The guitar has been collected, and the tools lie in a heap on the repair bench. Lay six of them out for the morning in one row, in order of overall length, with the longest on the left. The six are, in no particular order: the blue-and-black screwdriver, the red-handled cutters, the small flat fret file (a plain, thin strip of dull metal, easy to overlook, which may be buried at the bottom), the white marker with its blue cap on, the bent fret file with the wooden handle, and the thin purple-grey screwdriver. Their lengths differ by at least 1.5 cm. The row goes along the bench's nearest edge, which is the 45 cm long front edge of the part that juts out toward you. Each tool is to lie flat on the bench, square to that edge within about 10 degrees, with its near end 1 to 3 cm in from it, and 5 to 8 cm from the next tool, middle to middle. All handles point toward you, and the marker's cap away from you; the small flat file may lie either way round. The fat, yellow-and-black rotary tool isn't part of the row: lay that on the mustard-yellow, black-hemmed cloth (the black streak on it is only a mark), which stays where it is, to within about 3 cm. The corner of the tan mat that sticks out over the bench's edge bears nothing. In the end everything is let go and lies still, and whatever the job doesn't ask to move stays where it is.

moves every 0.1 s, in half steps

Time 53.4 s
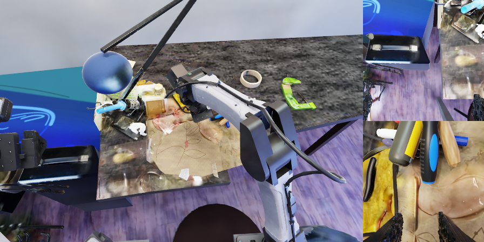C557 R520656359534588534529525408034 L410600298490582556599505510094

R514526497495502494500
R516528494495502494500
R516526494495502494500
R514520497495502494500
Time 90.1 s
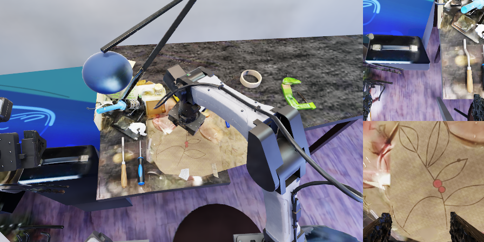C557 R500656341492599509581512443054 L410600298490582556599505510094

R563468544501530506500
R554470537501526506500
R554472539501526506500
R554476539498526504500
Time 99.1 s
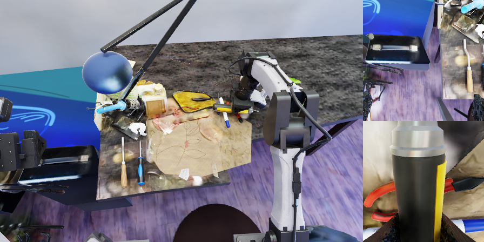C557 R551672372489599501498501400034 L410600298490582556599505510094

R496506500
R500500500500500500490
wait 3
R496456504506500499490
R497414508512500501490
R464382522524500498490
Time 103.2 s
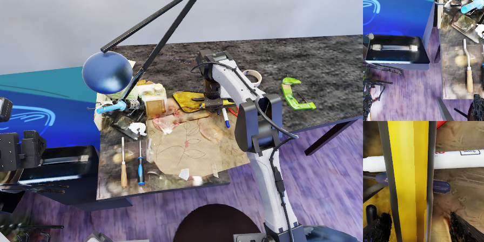C557 R530670376515598510505510401055 L410600298490582556599505510094

R514468515512502497500
R514472515512502497500
R513478513510502497500
R513478513510502497500
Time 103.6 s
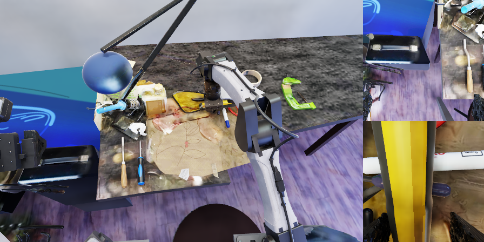C557 R530672376515598510505510401055 L410600298490582556599505510094

R514478515510502497500
R513482513508502497500
R513484513508502497500
R513490511506502497500
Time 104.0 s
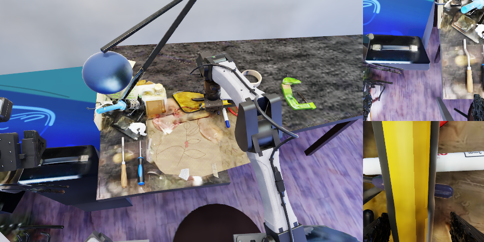C557 R530672376515598511505510401055 L410600298490582556599505510094

R513496509
R511500509
R511500509504502498500
R511494511
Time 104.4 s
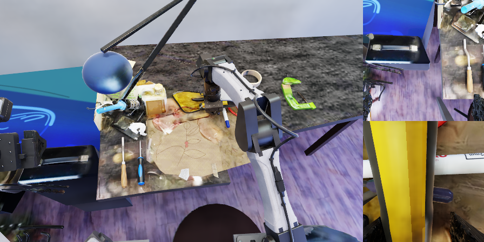C557 R531674376515598510505510401055 L410600298490582556599505510094

R511490511
R511490511
R511490509
R509490509
R509490509
R509490509
R511492509
R509490509
R509490509
R511490509
R509490509
R511490509
R511490509
R509490507
R509490507
R511492509
R511492509
R509490507
R509492507
R509490507
R511490509
R511490507
R511490507
R511492507
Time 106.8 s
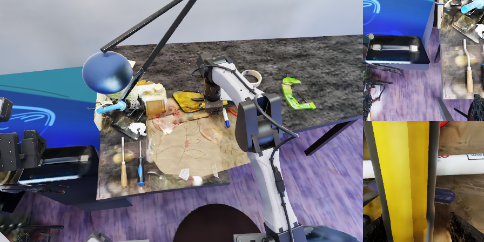C557 R531674376515598511505510401055 L410600298490582556599505510094

R509490507
R511490507
R511490507
R511492507
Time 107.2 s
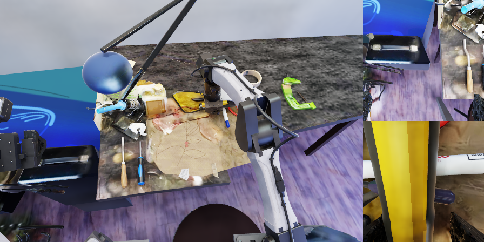C557 R531674376515598511505510401055 L410600298490582556599505510094

R509490507504502498460
R511490507504502498460
R511490505502502496464
R510490503502502496468
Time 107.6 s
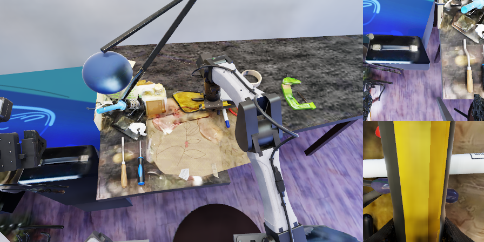C557 R530674377514598511505511401033 L410600298490582556599505510094

R513490505502502496468
R513490505502502496468
R510490503
R510490503
R512490503
R512490503
R512490503
R512490503
R511490505
R511490505
R510490503
R510490503
R510492503
R510490503
R510490503
R510490503
R510492503
R510490503
R510492503
R510492503
R510490503
R510490503
R510492503
R510492503
R510490503
R510492503
R510492503
R509446509508502499490
R505402514514502501490
R473370527527500507490
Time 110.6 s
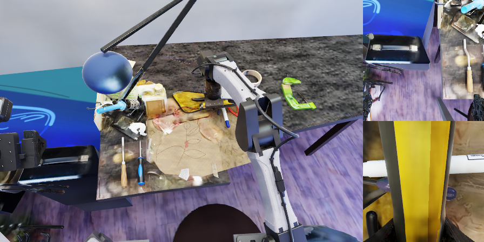C557 R531670377514598513504512401033 L410600298490582556599505510094

R438350539540500514490
R417392533536500514490
R404430526532500517490
R396464521528502515490
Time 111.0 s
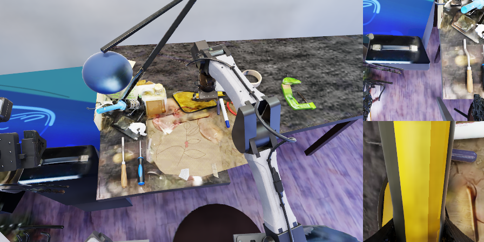C557 R522662381510597523505522403033 L410600298490582556599505510094

R424472522524504514490
R425480532526504517490
R422490540528504519490
R412492545530504521490
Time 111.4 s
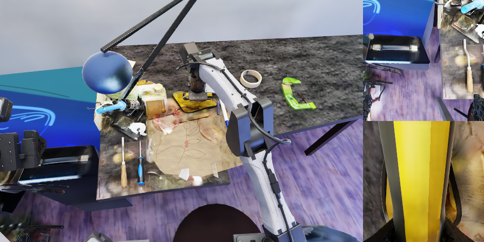C557 R512662383505595529503529404033 L410600298490582556599505510094

R408490546530504521490
R414500541528504517490
R426508540526504515490
R448508540523506512490
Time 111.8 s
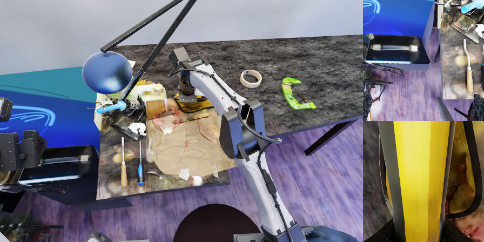C557 R503666385501594535501535406033 L410600298490582556599505510094

R468506537521506510490
R477504530519506506490
R483506526515504505490
R485500526515502505490
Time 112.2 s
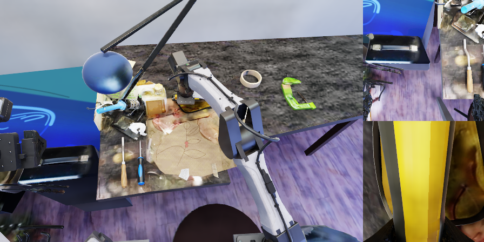C557 R502670386500593537499537407033 L410600298490582556599505510094

R485500526515502505490
R486498524515502505490
R489498525513502505490
R489496525513500507490
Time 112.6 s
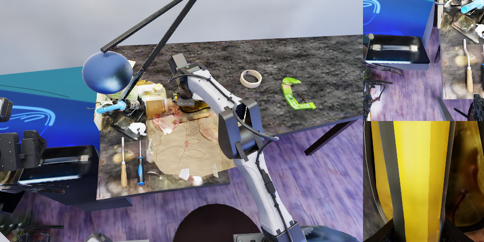C557 R502672386500593536499536407033 L410600298490582556599505510094

R489496525513500507490
R486492524513500507490
R486488524513500507490
R484484524513500507490
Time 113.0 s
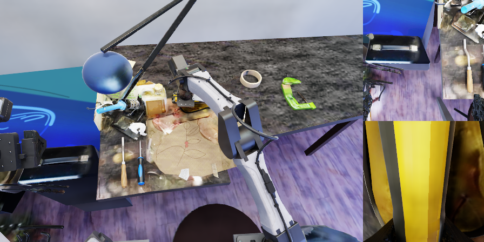C557 R502674386500593537499537407033 L410600298490582556599505510094

R486484524513500507490
R486484522513500507490
R486484522513500507490
R486484522513500505490
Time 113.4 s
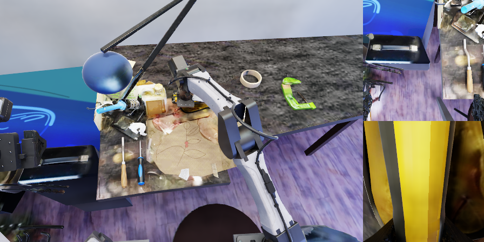C557 R502674387500593537499537407033 L410600298490582556599505510094

R486480522513500507490
R486480522513500507490
R486480522513500505490
R486480522513500505490
R486480522513500507490
R486480522513500507490
R486480522513500505490
R486480522513500505490
R486480522513500505490
R486480522513500505490
R486480522513500505490
R488482519511500505490
R490482517509500505490
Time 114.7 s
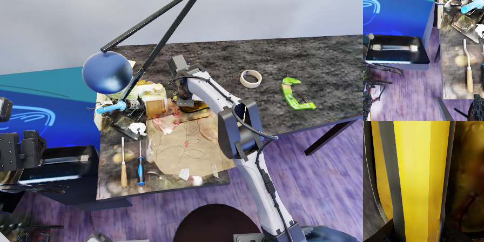C557 R501674388499592539499539408033 L410600298490582556599505510094

R491484513506500503490
R493486509506500503490
R493486509506500503490
R493486509506500503490
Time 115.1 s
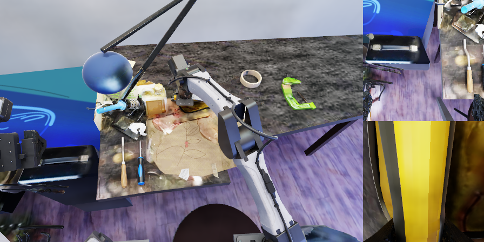C557 R500673389499592540499540408033 L410600298490582556599505510094

R494488505
R496490504
R496490502
R496490502
R496490502
R496490502502500500514
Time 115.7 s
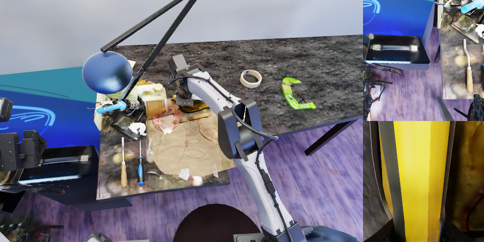C557 R500673389498591541498541409033 L410600298490582556599505510094

R496490502502500500513
R496490502502500502512
R498492502
R498492500
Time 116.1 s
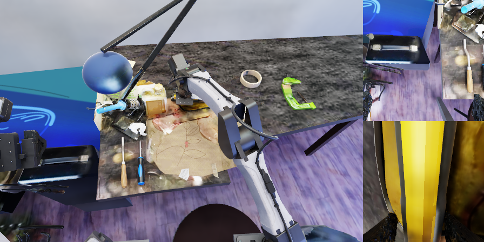C557 R500673390498591542498542409045 L410600298490582556599505510094

R498494498
R499470492
R501444488502500502500
R496422476504500502500
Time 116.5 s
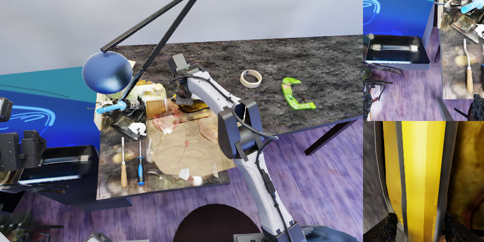C557 R500672390498591542498542409045 L410600298490582556599505510094

R493398467504500504500
R491390471
R489398475
R509416471496492496500
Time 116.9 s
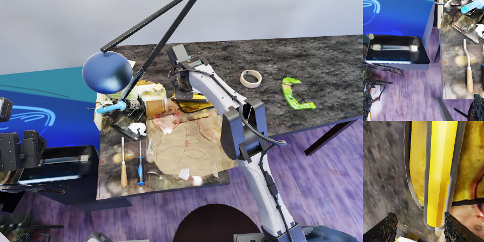C557 R499660390495589546497546411045 L410600298490582556599505510094

R532428463491486491500
R552450457486472481500
R560454456486460477500
R564460457486452477492
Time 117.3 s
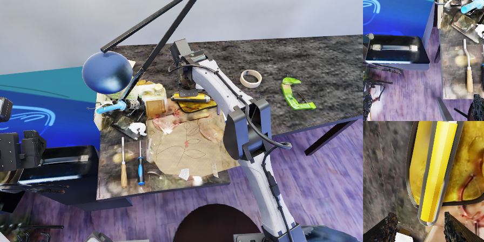C557 R504656387498591542512542410043 L410600298490582556599505510094

R562468455484448478492
R553476452482444478495
R547478449480442480500
R545478447480440482500
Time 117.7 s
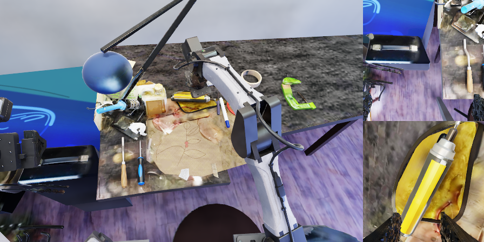C557 R512656384500593536538533413038 L410600298490582556599505510094

R547476447480440482500
R549472447480440484500
R547472447480440486500
R547472445480440486500
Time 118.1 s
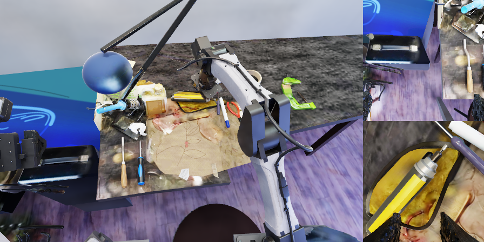C557 R520656381500596529562522425038 L410600298490582556599505510094

R547474445481440488500
R547474445479440488500
R545474445479440490500
R544474443479440490500
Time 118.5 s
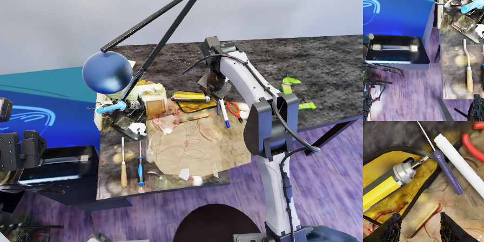C557 R527657377501598522581512443038 L410600298490582556599505510094

R544472443479438492500
R544472441479438494500
R544472443479438496500
R544474441478440496500
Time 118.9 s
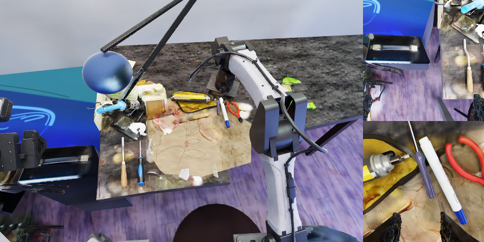C557 R535656374502599515594503467038 L410600298490582556599505510094

R542476441478440496500
R537486446480438498500
R533494450482438500500
R522502460486446501500
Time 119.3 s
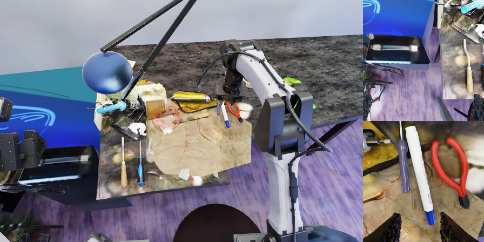C557 R541659370503600508600497494038 L410600298490582556599505510094

R513506469490452503500
R502510476492466505500
R496510482497478506500
R495508486497488508500
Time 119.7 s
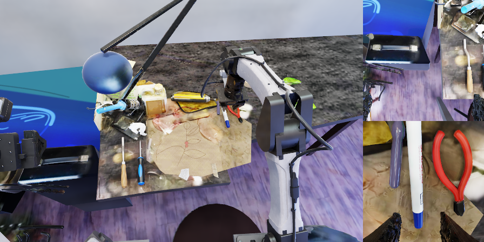C557 R543664368504600504599496510038 L410600298490582556599505510094

R495504486497494508500
R495500488497498508500
R494504484495500507500
R496510482493500507500
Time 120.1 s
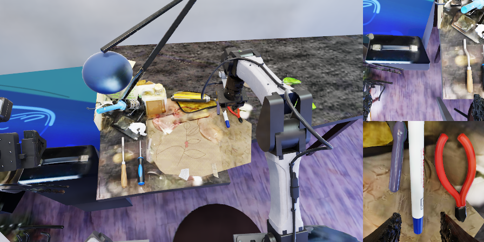C557 R543666368504600505599496512038 L410600298490582556599505510094

R496514480493500507500
R496518478491500507500
R496520478491500507500
R496512480491500507500
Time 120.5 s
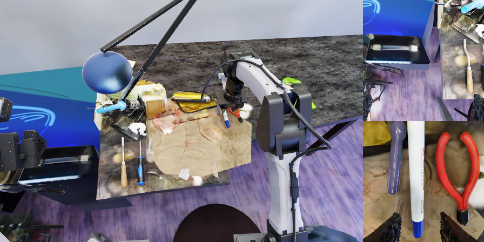C557 R543667368504600504599496512038 L410600298490582556599505510094

R496510480491500507500
R496508480491500507500
R496508480491500507500
R496508480491500507500
R496508480491500507500
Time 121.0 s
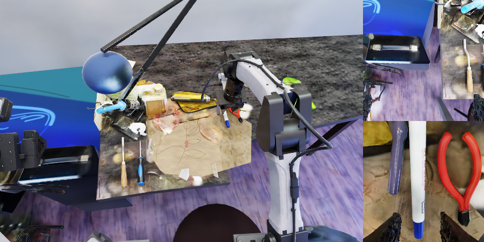C557 R542668368502600504599497512038 L410600298490582556599505510094

R498508480490500505500
R498506484492500503500
R499504486
R499502488
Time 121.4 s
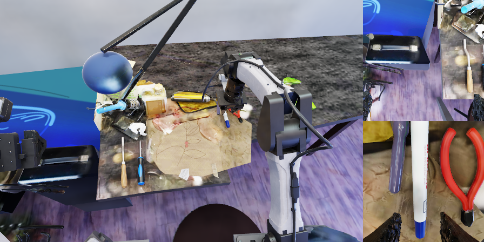C557 R542668367501600503599499512038 L410600298490582556599505510094

R501502488
R501502488
R501502488
R501502488
R501502488
R501502488
R501502488
R501502490
R499500492
R499500494
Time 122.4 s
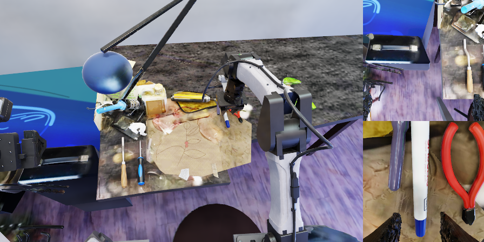C557 R542669366501600501599499512038 L410600298490582556599505510094

R499500494
R500500496
R500500496
R500500496
R500500496
R500494496502500500500
R500488498504502502500
R498486500508502501500
R495476513514504503500
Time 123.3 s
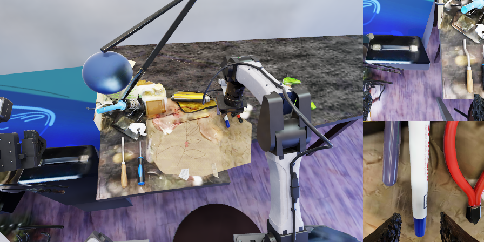C557 R543672363501600497599499512038 L410600298490582556599505510094

R496476519514504503500
R494472523516504502500
R494474523516504502500
R496480521514504503500
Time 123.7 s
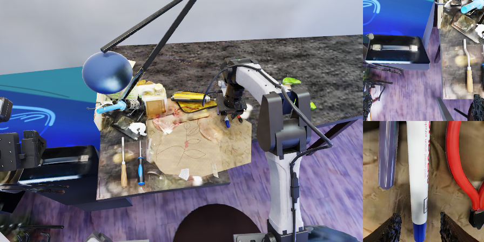C557 R543673363501600497599499512038 L410600298490582556599505510094

R496482519512506501500
R496484519512506501500
R496488519510506501500
R496488517510504501500
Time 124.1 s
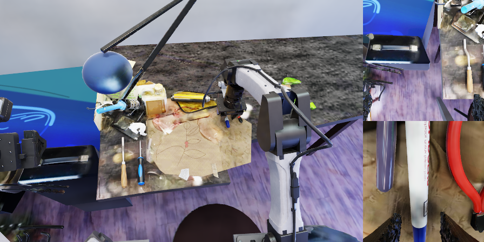C557 R543674363501600498599499512038 L410600298490582556599505510094

R496492517508504501500
R495498515508504501500
R497504512506504501500
R497510512506504501500
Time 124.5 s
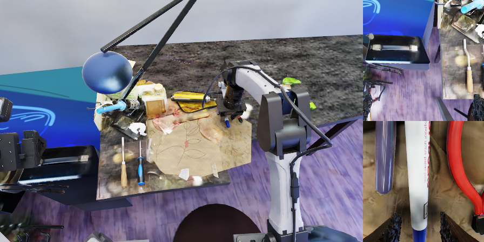C557 R543675363501600498599499512038 L410600298490582556599505510094

R497510512506504501500
R497512512504504500500
R497514510504504500500
R497516510
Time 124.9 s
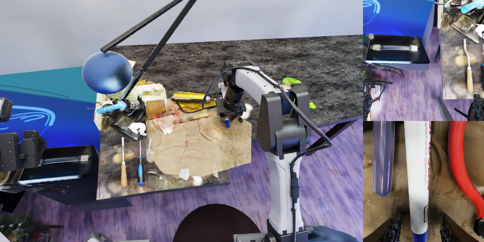C557 R543676363501600498599499512038 L410600298490582556599505510094

R497522508
R499524506502504500500
R500500500500500500500
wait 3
R500502500500500500495
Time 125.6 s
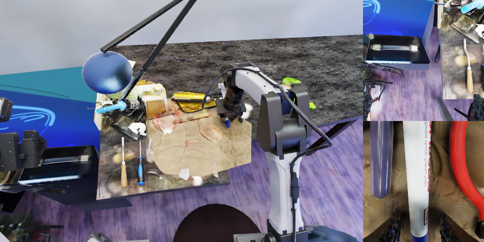C557 R543676363501600498599499512037 L410600298490582556599505510094

R500500500500500500495
R500500500500500500490
R500500500500500500490
R500500500500500500490
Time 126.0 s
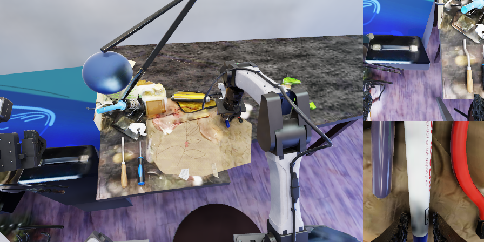C557 R543676363501600498599500511024 L410600298490582556599505510094

R502500500500500498490
R502500502500500498490
R502500500500500498491
R502500502500500498493
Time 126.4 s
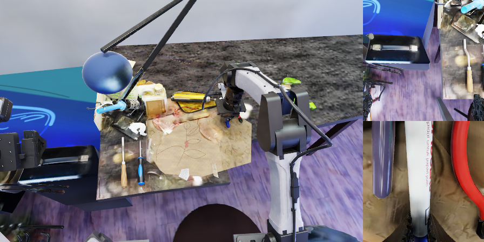C557 R543676363500600498599500511014 L410600298490582556599505510094

R502500502500500498493
R502500502500500498495
R502500502500500498505
hold
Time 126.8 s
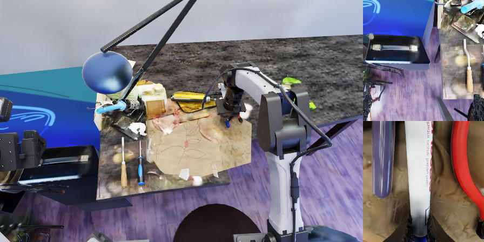C557 R543676363500600498599500511014 L410600298490582556599505510094

hold
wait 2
R499460506504500502500
R497420512508500501500
R497396514512500503500
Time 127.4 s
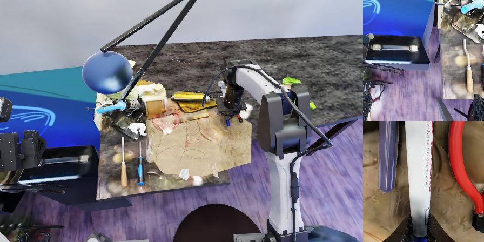C557 R542673364500600498599500512014 L410600298490582556599505510094

R497386512514500503500
R500402500512510501500
R500408496510520501500
R493414495512536503500
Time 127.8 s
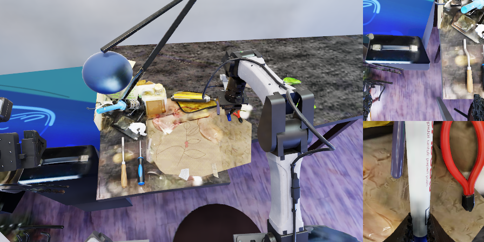C557 R542665364500600499600500508014 L410600298490582556599505510094

R487418495512548503500
R482428486510556503500
R478436480508558503500
R477442476510560503500
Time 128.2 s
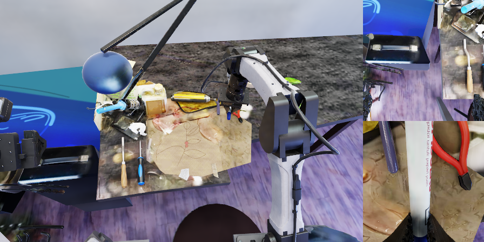C557 R542661362501600499598499482014 L410600298490582556599505510094

R473452473508560503500
R471458473508560503500
R470462481513562505500
R472464481513562505500
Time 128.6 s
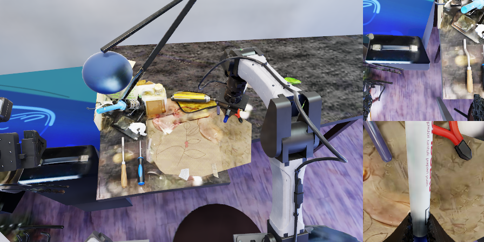C557 R540660357502600496590497456014 L410600298490582556599505510094

R470464485517562506500
R469464491519562506500
R469466491517562508500
R469470493517562508500
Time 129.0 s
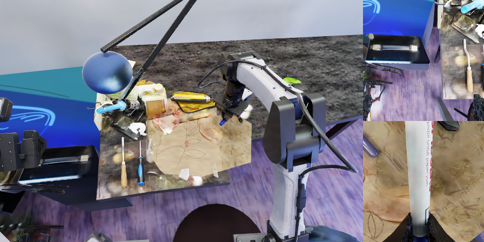C557 R538660353502600496574496433014 L410600298490582556599505510094

R469476493517562508500
R469480493517562506500
R467482495517562508500
R470486499517562508500
